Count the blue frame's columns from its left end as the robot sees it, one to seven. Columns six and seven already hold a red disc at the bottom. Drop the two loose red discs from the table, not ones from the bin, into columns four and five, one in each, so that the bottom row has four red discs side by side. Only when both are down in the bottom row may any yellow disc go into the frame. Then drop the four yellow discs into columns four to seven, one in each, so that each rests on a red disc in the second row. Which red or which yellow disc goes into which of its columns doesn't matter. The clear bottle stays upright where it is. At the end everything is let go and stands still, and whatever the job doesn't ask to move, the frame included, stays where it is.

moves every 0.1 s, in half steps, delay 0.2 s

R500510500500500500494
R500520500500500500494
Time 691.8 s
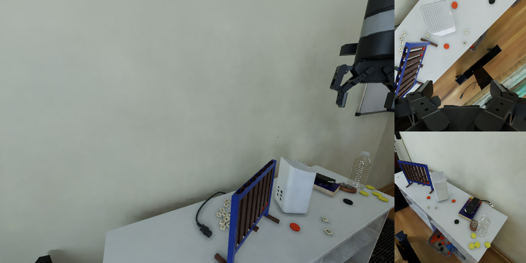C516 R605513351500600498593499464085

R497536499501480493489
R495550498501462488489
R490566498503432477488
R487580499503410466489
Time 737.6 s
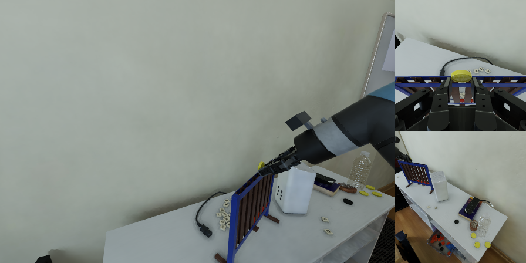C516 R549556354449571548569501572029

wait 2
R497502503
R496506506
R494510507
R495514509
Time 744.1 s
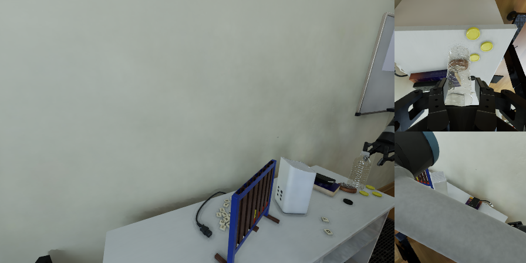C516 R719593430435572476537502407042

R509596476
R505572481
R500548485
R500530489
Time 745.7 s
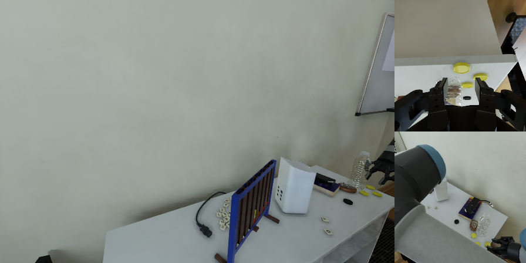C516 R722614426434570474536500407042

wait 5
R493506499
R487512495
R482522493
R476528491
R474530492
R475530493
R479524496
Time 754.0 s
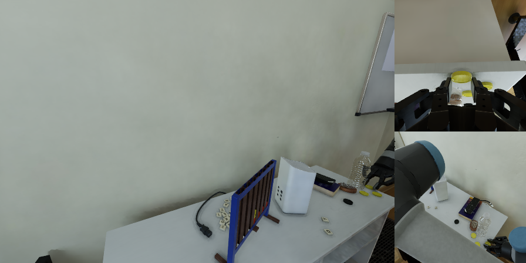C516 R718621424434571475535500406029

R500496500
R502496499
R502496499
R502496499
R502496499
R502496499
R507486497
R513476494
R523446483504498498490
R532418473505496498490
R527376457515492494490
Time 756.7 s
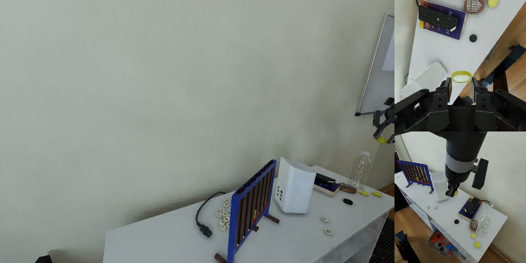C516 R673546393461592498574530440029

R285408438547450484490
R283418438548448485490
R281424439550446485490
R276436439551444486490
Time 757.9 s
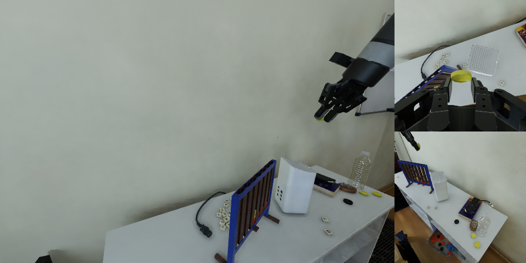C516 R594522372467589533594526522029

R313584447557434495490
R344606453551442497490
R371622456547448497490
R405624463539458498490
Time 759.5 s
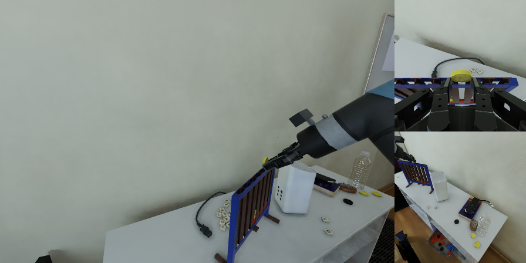C516 R554556360449571549570500572029

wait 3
R496502502
R495506502
R495510504
R495514509
R498514510
R498514510
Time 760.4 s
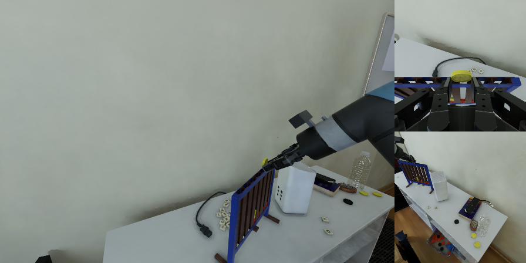C516 R554557360449571548569500572029

R498514510
R498512510
R500510509
R500510509
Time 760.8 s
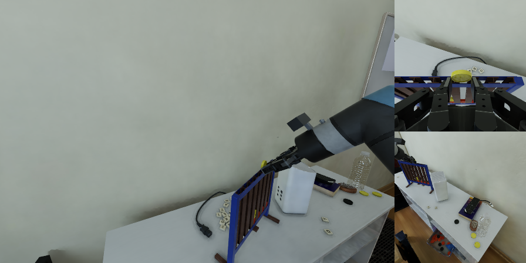C516 R553559360449571548569500572029

R501506508
R501506506
R502506504
R502502504
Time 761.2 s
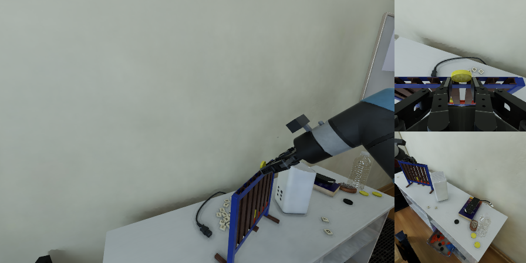C516 R553560361449571549569500572029

R502500505
R502500504
R502500504
R502500504
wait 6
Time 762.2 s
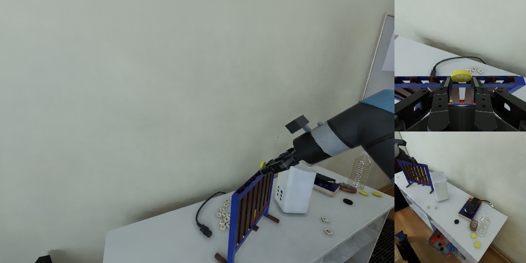C516 R553560361449571549569500572029

R500500500500500500514
R500500500500500500513
R500500500500500500513
R500500500500500500513
R500500500500500500509
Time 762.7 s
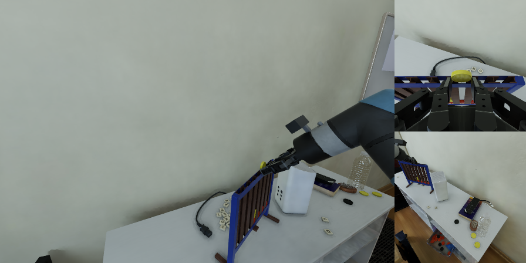C516 R553560362449571549569500572031

hold
hold
hold
hold
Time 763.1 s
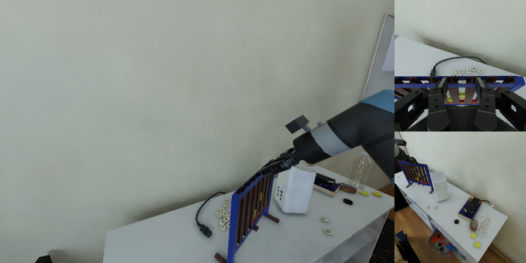C516 R553560362449571549569500572042

hold
hold
R505496496
R509494492
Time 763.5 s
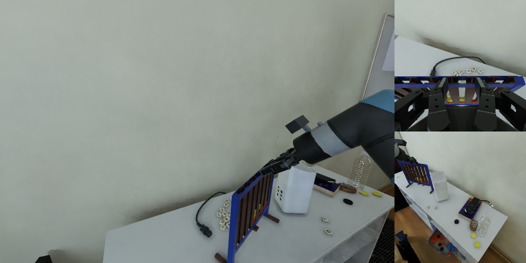C516 R553560362449571549569500572042

R525488487498490496500
R538484481497478493500
R559482480494464485500
R575480482491452480500
R592482486491442474500
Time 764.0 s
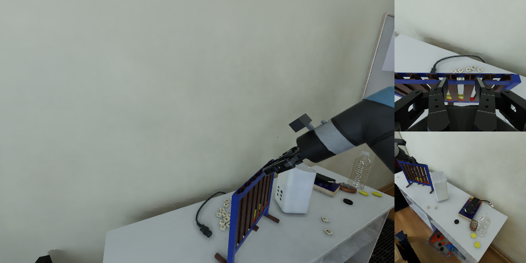C516 R556559361449572546567500574042

R603482492490434472500
R621482501491424465500
R633484509491418460500
R650486517493410455500
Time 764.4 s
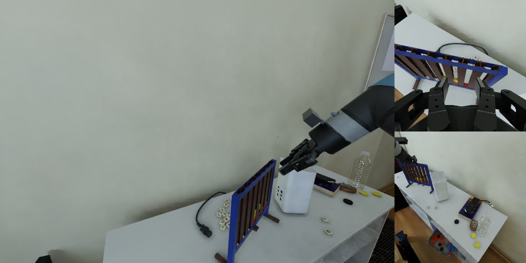C516 R567558360448580531548497587042

R662490525495404450500
R675496534499398444500
R684500541503394442500
R689508548508392440500
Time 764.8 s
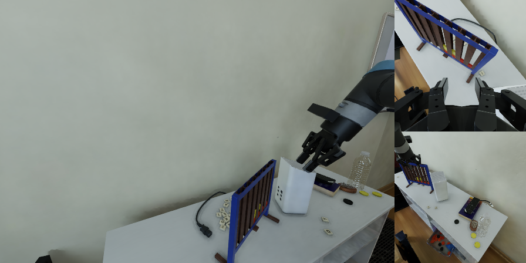C516 R584557362457590512514494599042

R693512555510392439500
R694518559517392440500
R694522563520394441500
R692526564526396445500
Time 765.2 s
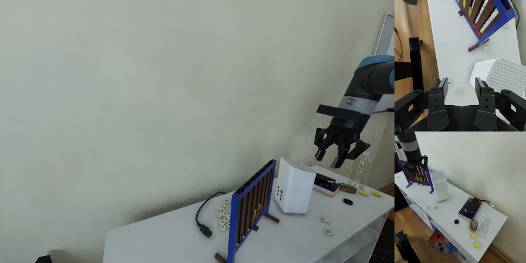C516 R606557367479598500468493594042

R691528567529396448500
R688534566534398452500
R685538563536400458500
R682544562537402464500
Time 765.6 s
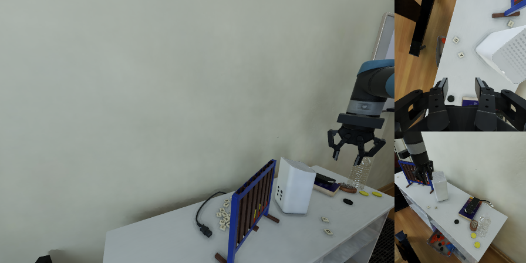C516 R630560376501600507429496571042

R680546561539404470500
R678552562540406476500
R677556560541406480500
R676562562542406486500
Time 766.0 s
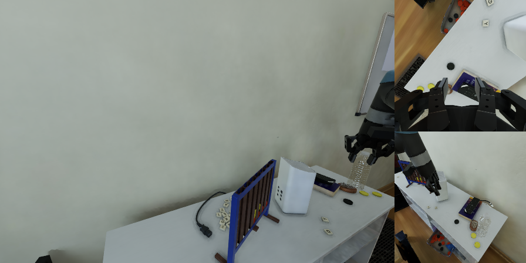C516 R652565384509596525407500536042

R676568562542406492500
R676576562543408499500
R677580564544408505500
R678592566544410511500
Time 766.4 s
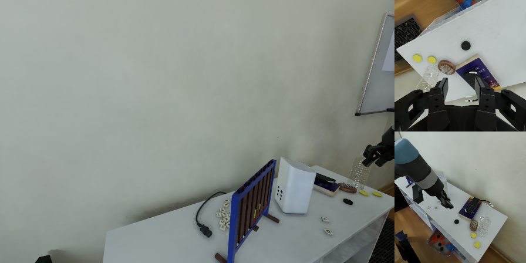C516 R673573392501590543400502497042

R676602567542412516500
R663614563538418522500
R654624561535424524500
R626630554527442521500
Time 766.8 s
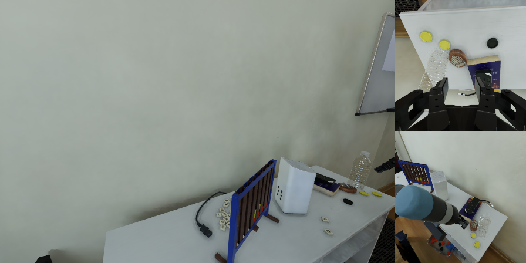C516 R694584400478582553408502460042

R603632546520460515500
R572624534511476510500
R546614526507488506500
R527590517503494503500
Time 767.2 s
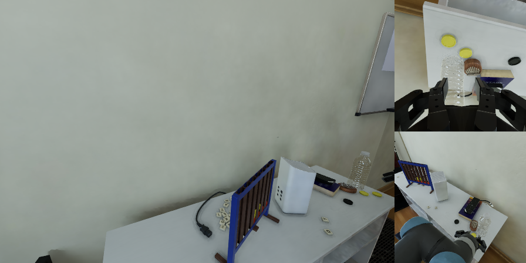C516 R710599407457573554422500438042

R513570510
R507544506
R502526504
R501514502
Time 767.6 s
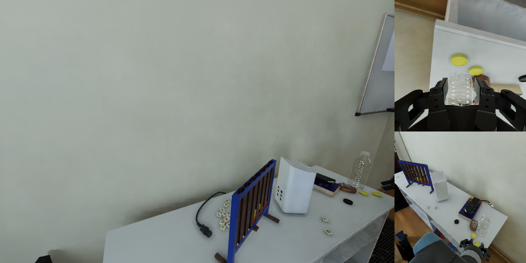C516 R714611409454571553424500435042

R501506502
hold
hold
hold
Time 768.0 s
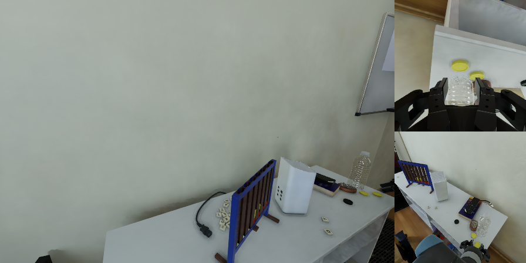C516 R715613409454571553424500435042

hold
R498508505
R495516509
R493526514
R488534518
R487536519
R486536517
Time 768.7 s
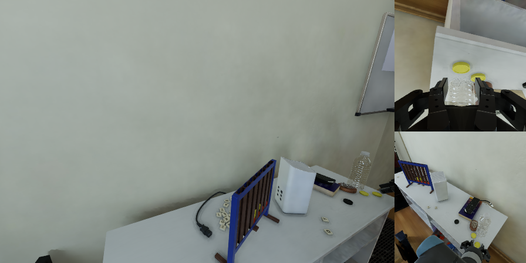C516 R715615410454571554424500435042

R489530514
R490522511
R492514508
R493508505
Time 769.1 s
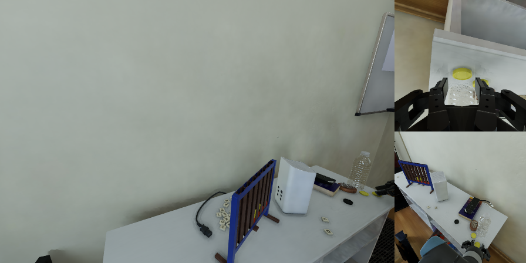C516 R714619412454571554424500435042

R495504502
R495502502
R496502502
hold
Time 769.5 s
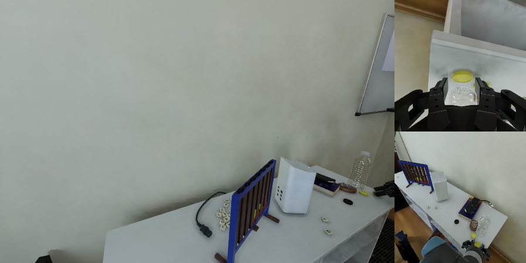C516 R713620413454571554424500435042

hold
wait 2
R502498499500500500494
R502498499500500500494
R502500499500500500494
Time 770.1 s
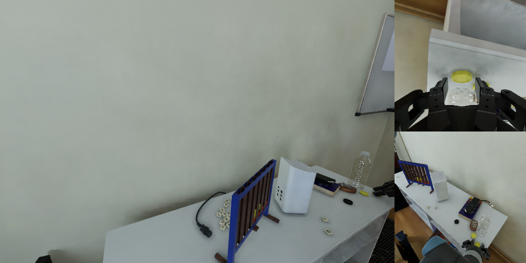C516 R712620413454571554424500435042

hold
hold
hold
hold
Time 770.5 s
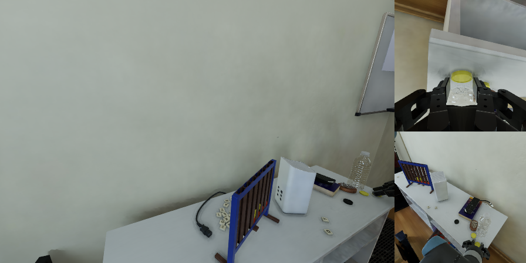C516 R713620413454571554424500434035

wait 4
R500498500500500500465
R500498500500500500465
R500498500500500500465
hold
R500500500500500500472
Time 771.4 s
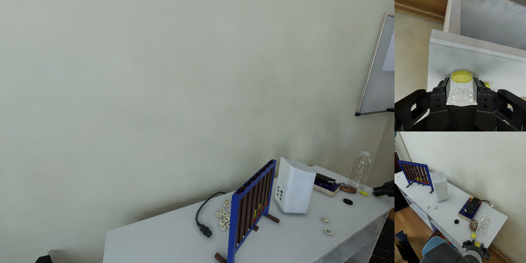C516 R713620413454571554424500435032

R500500500500500500472
R498488496500500500472
R498478490
R486452478495514502490
R475428467486528504490
R445402454478548510490
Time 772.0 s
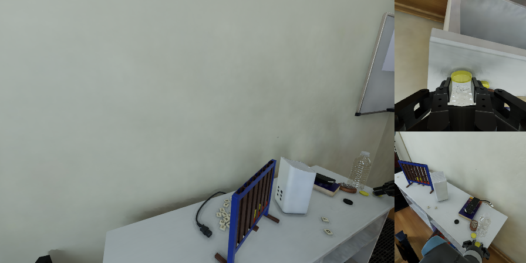C516 R713619412454571554424500435029

R419382446469564514490
R389374442462576517490
R366372439457584521490
R346376439454588525490
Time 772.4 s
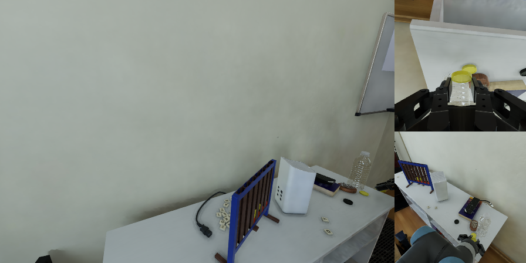C516 R707609408461574555415492449029

R336382439453590527490
R326390441452590530490
R319396442451590533490
R315404442451590537490
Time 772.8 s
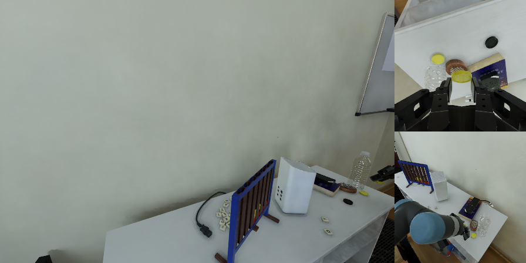C516 R691594401472581552404477485029

R312408441452588539490
R308414442451588543490
R306418441452588545490
R302422443454586549490
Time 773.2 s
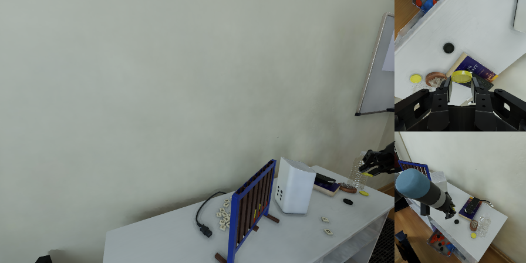C516 R669581394478587543411464527029

R300426442455586551490
R298430443455586552490
R297432441456586554490
R295436442457586556490
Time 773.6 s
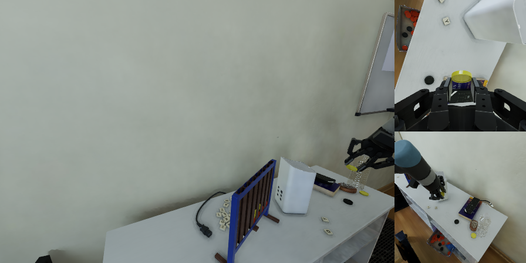C516 R646571388474590535435457563029

R295440442460584557490
R295444442462584558490
R296448443465582559490
R299452445469580558490
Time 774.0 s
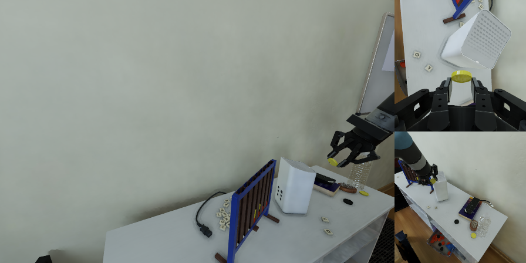C516 R622563381465589530473460587029

R302456447470580557490
R308462451474578555490
R313468453476576554490
R326476457479570551490
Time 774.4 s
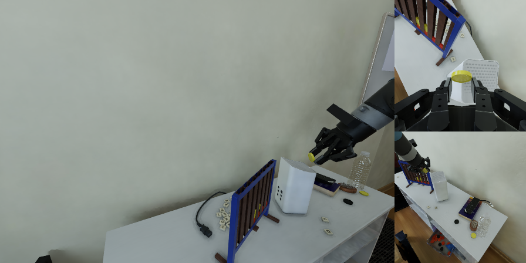C516 R598557375455583533514470594029

R337482458482566547490
R357492463484560542490
R374498468486554537490
R398508473488546532490
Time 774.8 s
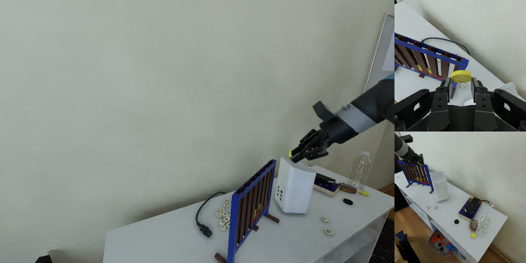C516 R577554371450577540547485587029

R418514477490538526490
R440518483493526518490
R458520488496516511490
R474516492498510505490
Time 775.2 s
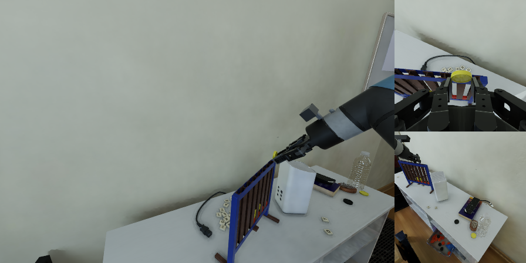C516 R564554368449572547565496576029

R484512494
R491508495
R494506496
R496504495
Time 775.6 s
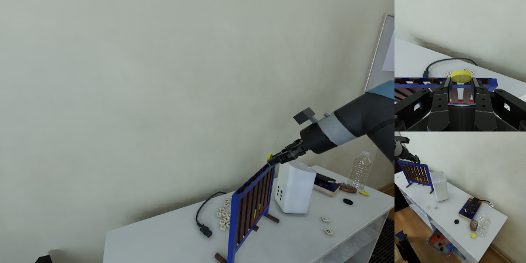C516 R561556367449571549569499572029

R496504495
R498502495
R498502496
hold
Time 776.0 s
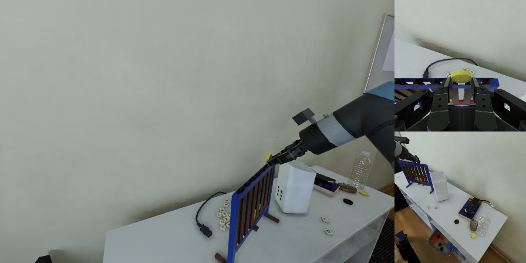C516 R560556367449571549569499572029

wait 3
R499502503
R496504506
R497508508
R497510508
R498512510
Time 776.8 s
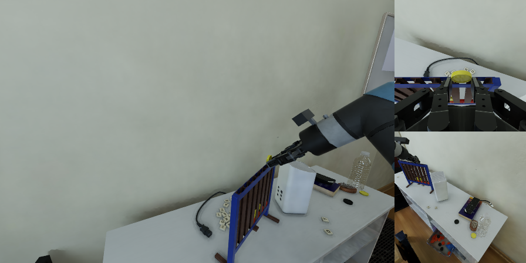C516 R560557367449571549569500572029

R498512510
R500512509
R500510509
R500508509
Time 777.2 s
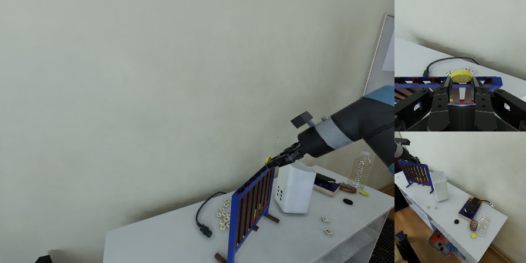C516 R560559367449571549569500572029

R501504506
R500504504
R502502504
hold
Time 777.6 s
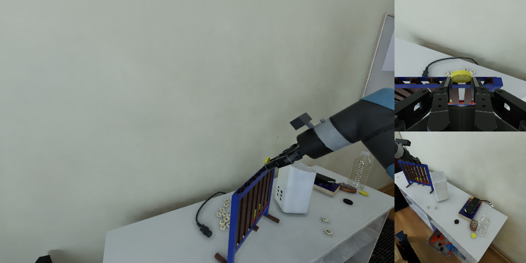C516 R559559368449571549569500572029

hold
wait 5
R500500500500500500514
R500500500500500500513
R500500500500500500513
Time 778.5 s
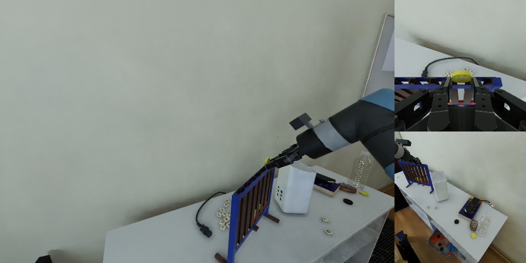C516 R560560368449571549569500572029

R500500500500500500513
R500500500500500500510
hold
hold
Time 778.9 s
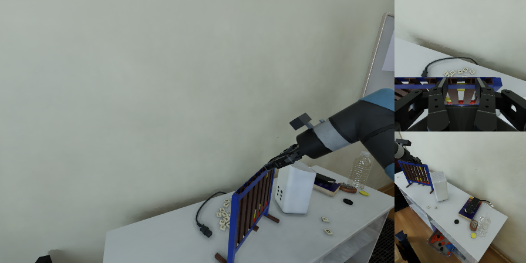C516 R560560368449571549569500572042

hold
hold
hold
hold
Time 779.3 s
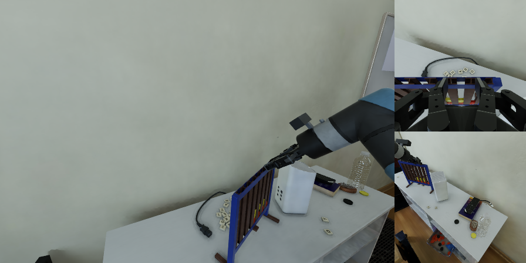C516 R560560368449571549569500572042

R505494498
R514488496502498499500
R536484497507488490500
R557482497512480482500
R591486504517468469500
R618492509522460460500
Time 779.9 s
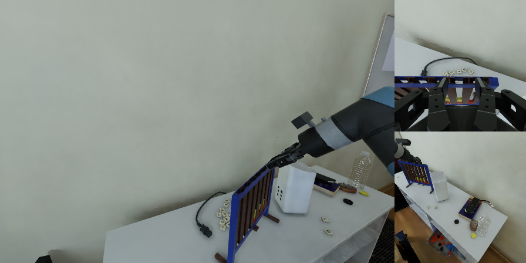C516 R561558368450571549568498573042

R641502519526452454500
R657512525526448449500
R667520531528446449500
R673526535527444447500
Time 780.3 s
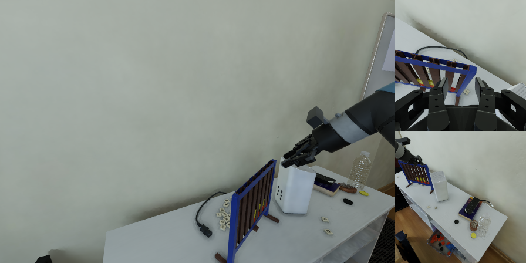C516 R575557370453574548555481582042

R677534540527442447500
R681538545526440445500
R686542549526438445500
R686546551525436443500
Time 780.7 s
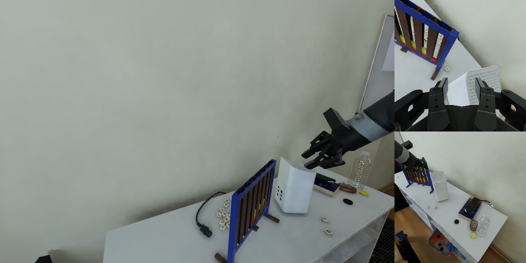C516 R595560375460579547528462588042

R690550554525434443500
R693554555524432441500
R694560559526430440500
R693564561526428440500
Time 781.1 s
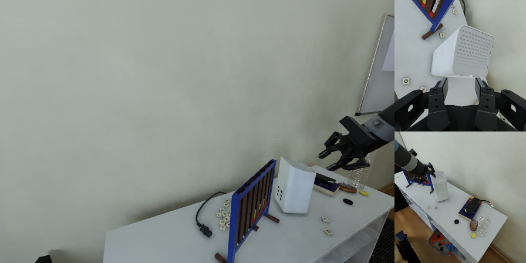C516 R618565381467582546494449586042

R693568561526426440500
R691572562526426440500
R689576563526424440500
R688580564526422440500
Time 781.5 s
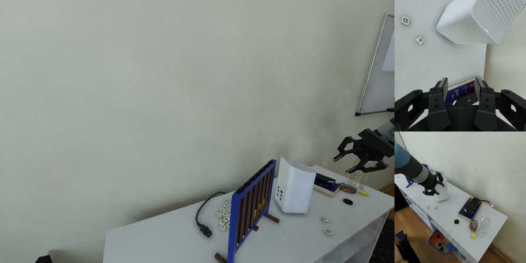C516 R641572389474585546457447573042

R683584564526422440500
R681588564528420440500
R677594564528418440500
R671600565529416441500
